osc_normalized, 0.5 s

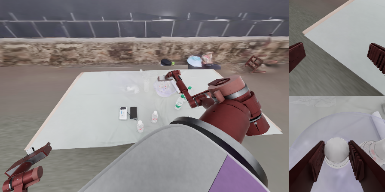R 621 -827 176, 51 -38 -77, -59 -81 0, 32. L 641 412 190, 80 1 -60, 1 -100 -1, 92. Base. Head -40 48. Camera 46 -39 927, 51 -43 -74, -64 -77 0

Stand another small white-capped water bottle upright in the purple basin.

[0.013, -0.009, 0.001, -0.004, -0.013, -0.001, -0.12, 0.000, 0.000, 0.000, 0.000, 0.000, 0.000, -1.00, 0.000, 0.000, 0.000, 0.000, 0.000]
